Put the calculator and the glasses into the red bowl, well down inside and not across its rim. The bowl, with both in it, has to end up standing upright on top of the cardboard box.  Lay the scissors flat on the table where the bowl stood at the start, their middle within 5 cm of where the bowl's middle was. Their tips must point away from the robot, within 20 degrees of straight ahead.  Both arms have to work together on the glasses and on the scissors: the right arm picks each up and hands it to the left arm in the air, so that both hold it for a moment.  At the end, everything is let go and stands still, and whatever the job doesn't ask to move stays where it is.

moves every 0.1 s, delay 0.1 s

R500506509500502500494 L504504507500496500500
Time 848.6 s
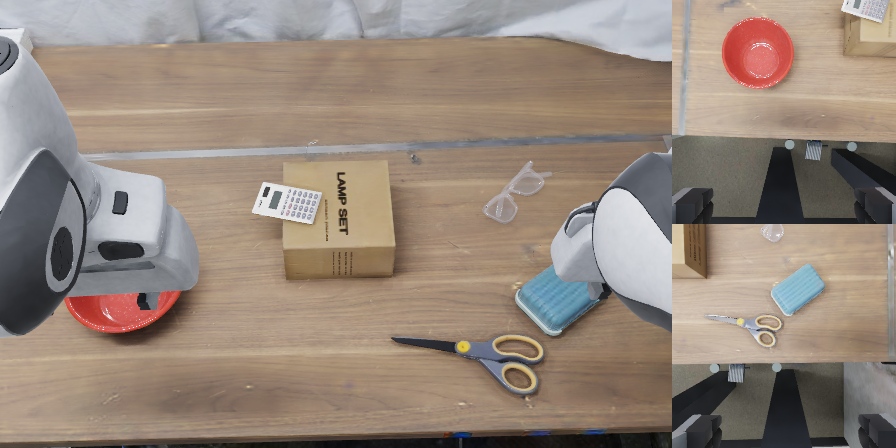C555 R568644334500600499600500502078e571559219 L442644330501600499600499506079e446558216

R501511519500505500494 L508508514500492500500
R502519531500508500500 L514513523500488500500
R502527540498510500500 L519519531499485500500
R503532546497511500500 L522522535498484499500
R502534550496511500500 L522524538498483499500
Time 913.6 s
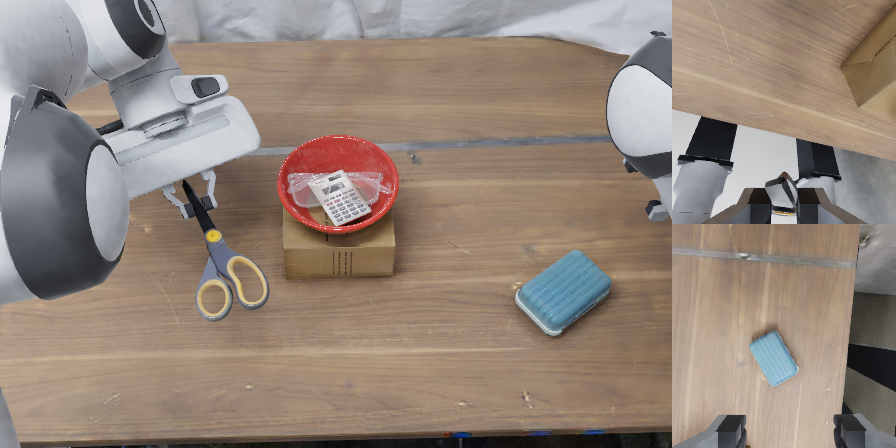C555 R576647366499600501513501401050e582553254 L454675379535563430590498544014e438584312

R500502503 L452505512497521501490
R501502503 L456503511497519501490
R501501503 L455507512497520501490
R501500503 L454511512497520501490
R501499504 L461509510497517501490
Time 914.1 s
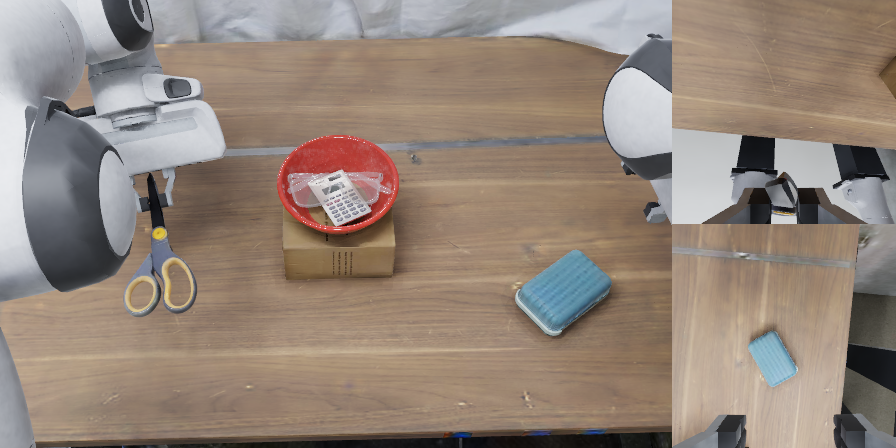C555 R576648366500600500513500401050e582553255 L439678382518563424598498522014e436592318

R501498504 L465516509497515502490
R500498503 L467521508497514502490
R500499502 L472525505497512502490
L477527504498510502490
L483527503498507502490
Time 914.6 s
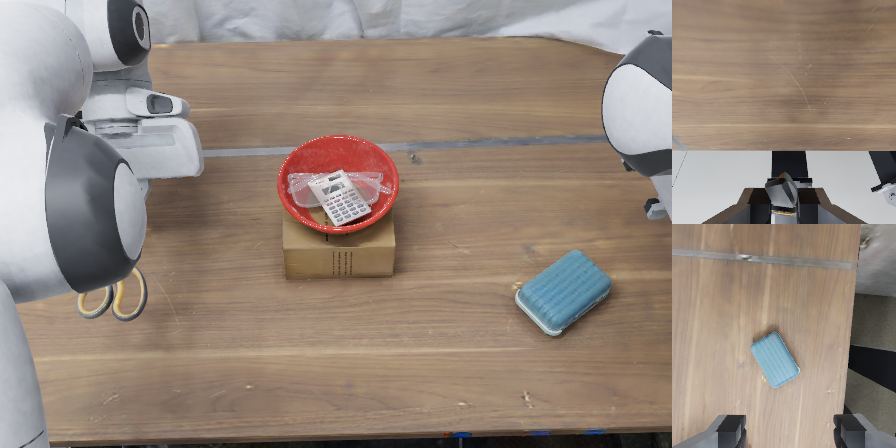C555 R576648367500600500513500401050e581553255 L429686385505562422600498506014e435601322

L487525503499505502490
L489523503499504502490
L490522503499504502490
L490521503499504502490
L490521503499504502490
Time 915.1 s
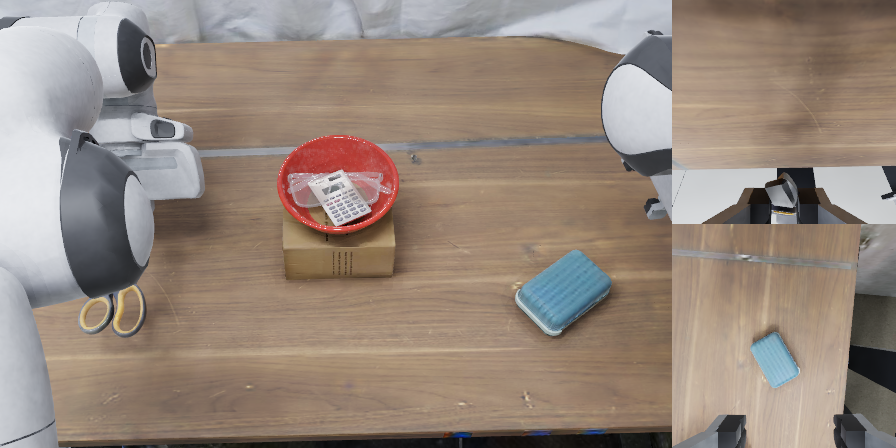C555 R576648367500600500513500401050e581553256 L427697385504562421600498503014e435607325

L490522503500504503490
L490523502500503503490
L490523502499503503490
L490521502499503503490
L491515502499503503490
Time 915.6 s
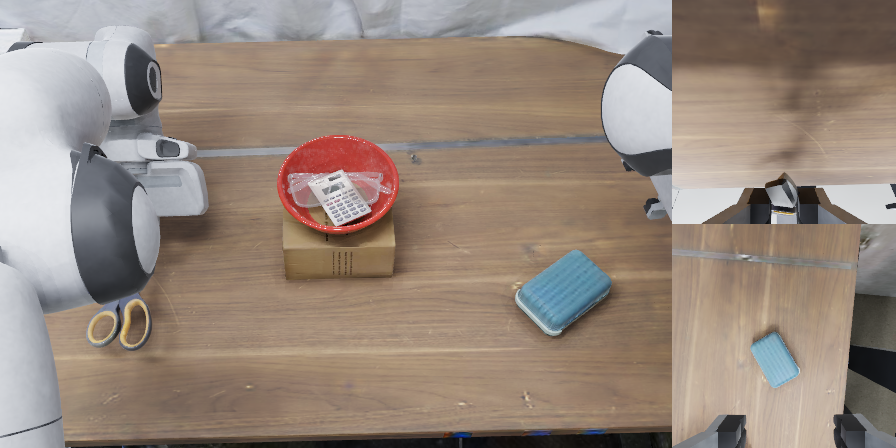C555 R576648367500600500513500401050e581553256 L427706385504562422600498503014e435612326

L491513503500503503490
L491511503500503503490
L491509503500503503490
L491508503499503503490
L491507502499503503490
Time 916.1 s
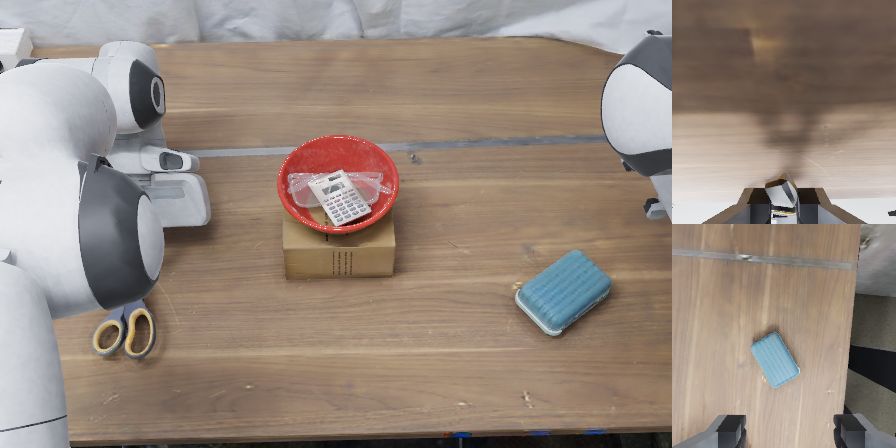C555 R576648367500600500513500401050e581553256 L427712385504562422600497503014e434617327

L491508502499503503490
L491508502499504503490
L491508502499504503490
L491505502500504503490
L491502503500504503490
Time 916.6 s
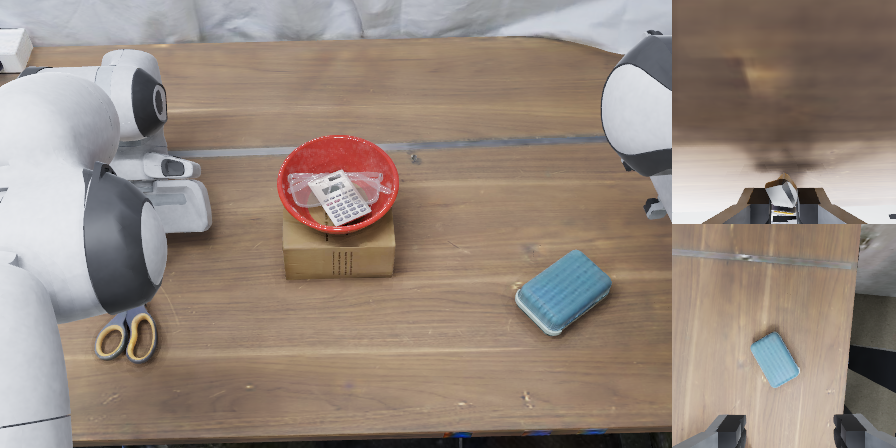C555 R576648367500600500513500401050e581553256 L427716385504562421600497503014e434619328

L491500503500504503490
L491500503500504503490
L491500502500504503490
L491500502500504503490
L493499502499503502490
L496499501
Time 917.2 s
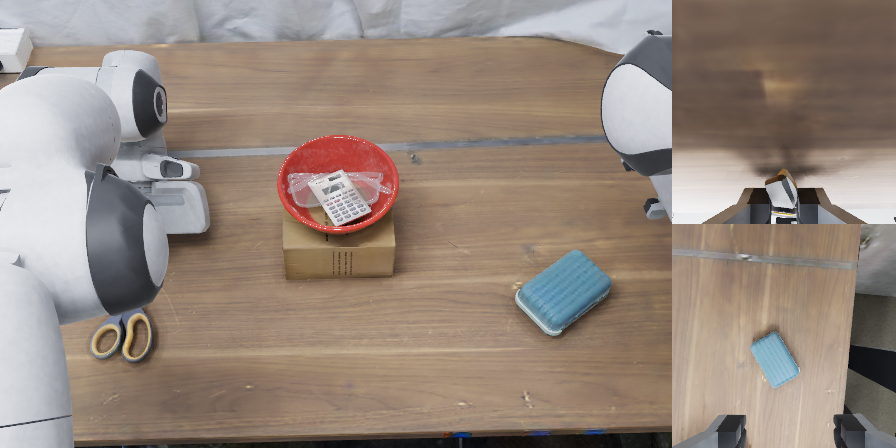C555 R576648367500600500513500401050e581553256 L425716385501562422600499501014e435620328

L498499500
L500498499
L500498498
L500498498
L500498498
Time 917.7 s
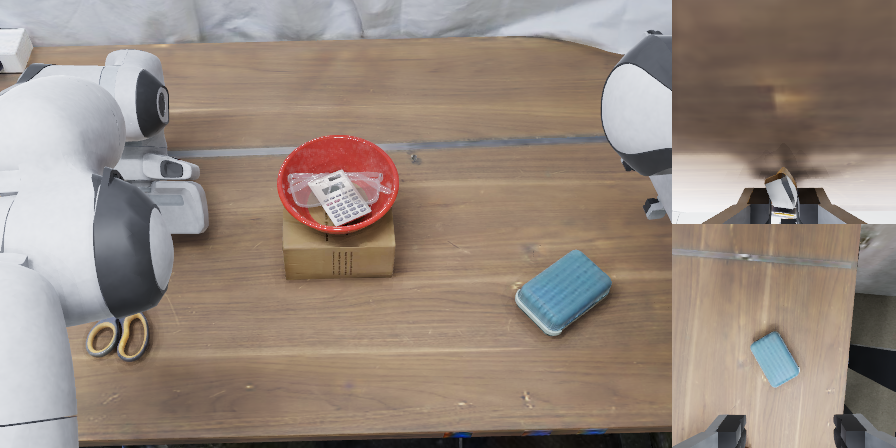C555 R576648367500600500513500401050e581553256 L425716386500562421600500500014e435621328

L500498499
hold
hold
hold
hold
L500500500500500500522
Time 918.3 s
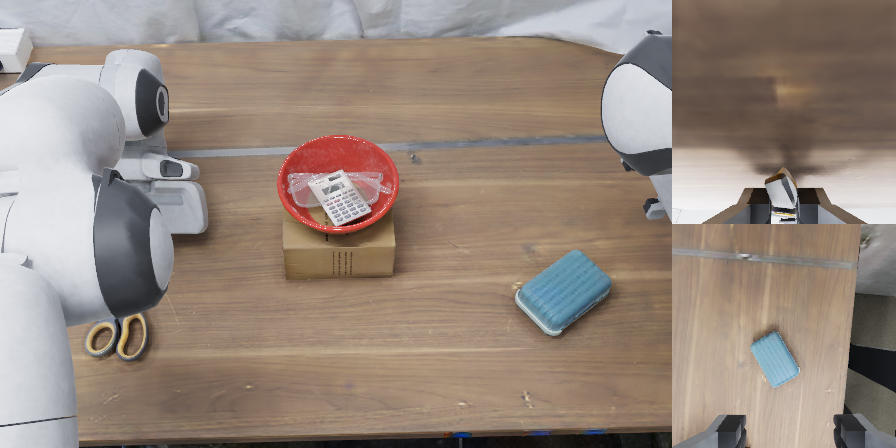C555 R576648367500600500513500401050e581553256 L425716385500561421600500500014e435621328

L500500500500500500522
L500500500501500500520
hold
hold
hold
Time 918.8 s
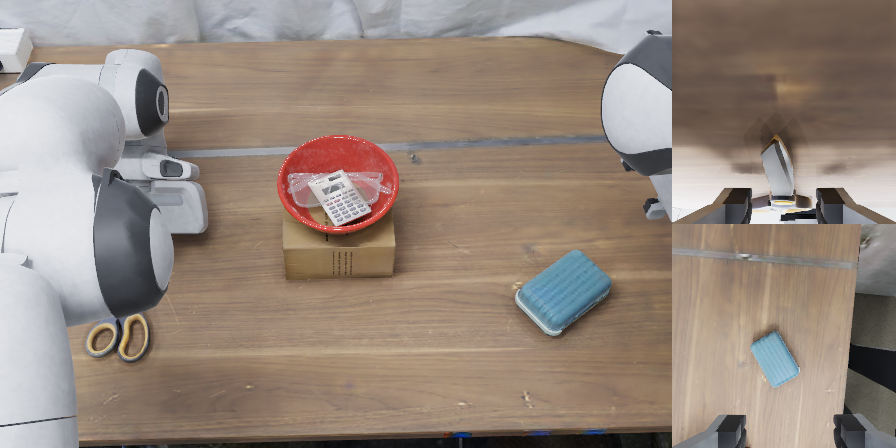C555 R576648367500600500513500401050e581553256 L425716385500561421600500500036e435621328

hold
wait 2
L500488499
L500476499
L500455498
L500437496
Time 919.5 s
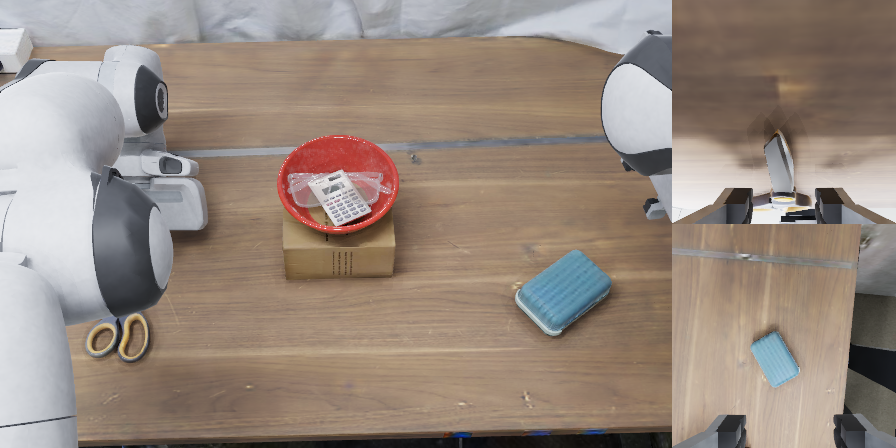C555 R576648367500600500513500401050e581553256 L425714387500562422600500500035e435619328

L500431494
L501433492
L501448491
L501462490
L501480489497500499500
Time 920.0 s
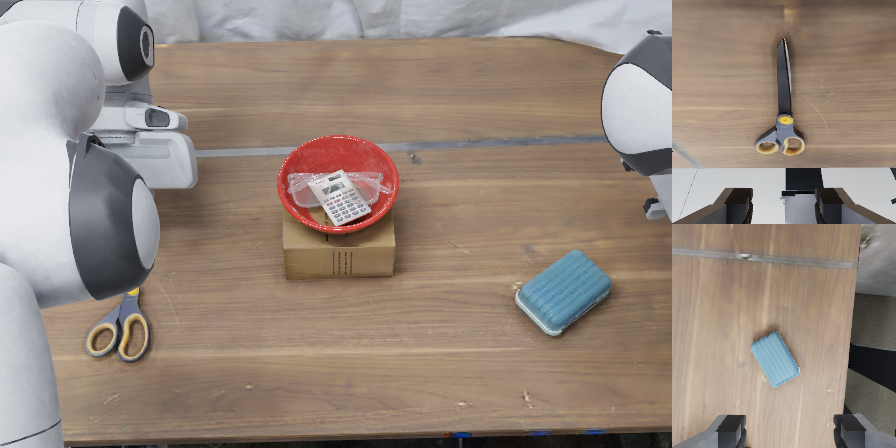C555 R576648367500600500513500401050e581553256 L424691388500564423600501500035e436607325

L501492490496500499500
L501498490496500500500
L501499491497500500500
L501498493
L501497494
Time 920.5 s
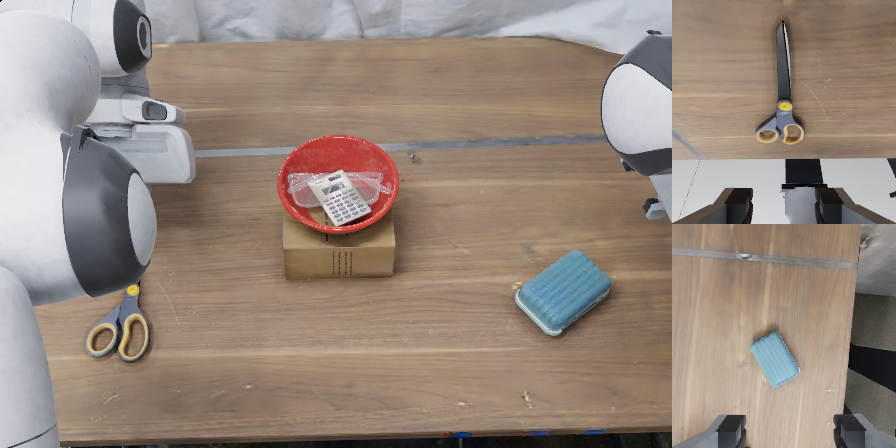C555 R576648367500600500513500401050e581553256 L424689387500563422600500500035e436605324

L501496495
L501496496
L501497498
L501497499
hold
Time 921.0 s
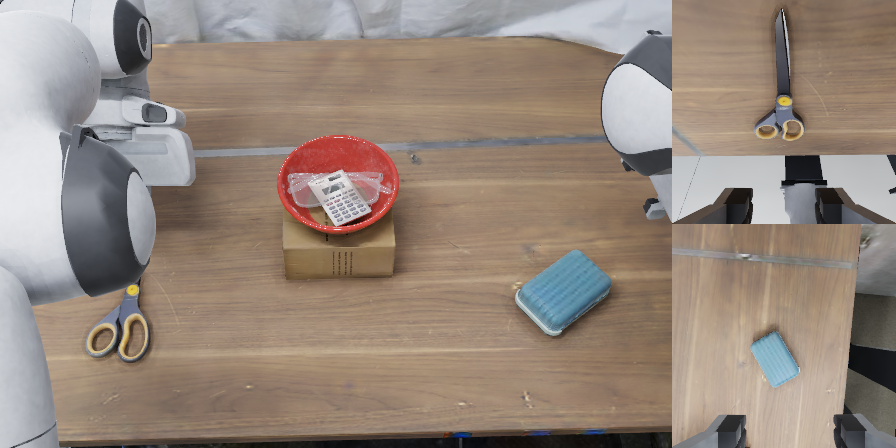C555 R576648367500600500513500401050e581553256 L425689386500561421600500500035e436604324

hold
hold
hold
hold
hold
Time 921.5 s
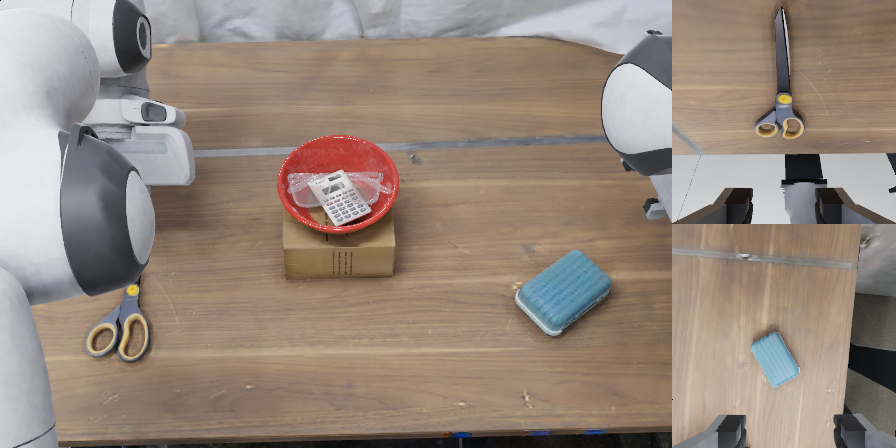C555 R576648367500600500513500401050e581553256 L425688385500561421600500500035e436604323

hold
hold
hold
hold
hold
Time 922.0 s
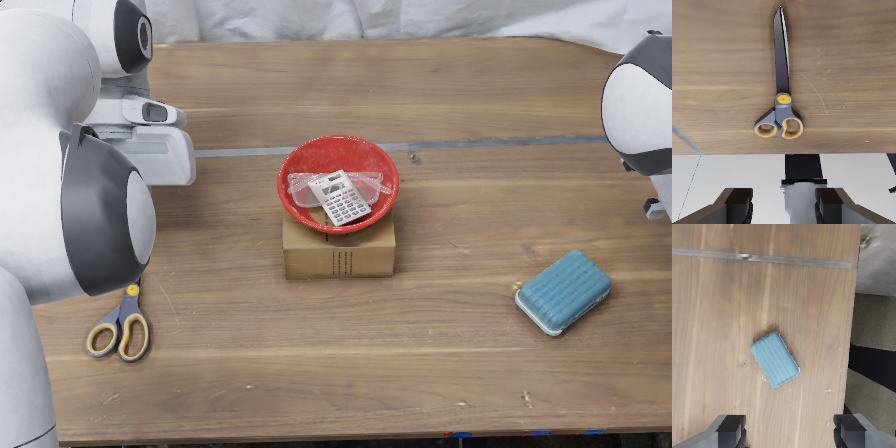C555 R576648367500600500513500401050e581553256 L425688385500561421600500500035e436604323

hold
hold
hold
hold
hold
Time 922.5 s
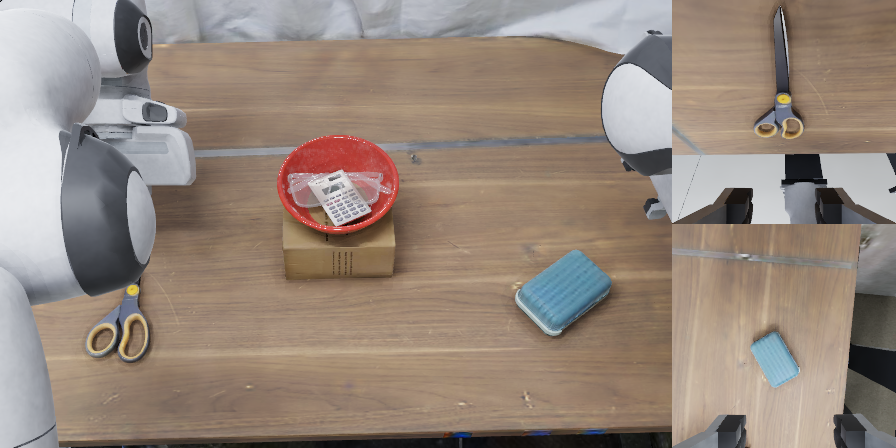C555 R576648367500600500513500401050e581553256 L425688385500561421600500500035e436604323

done
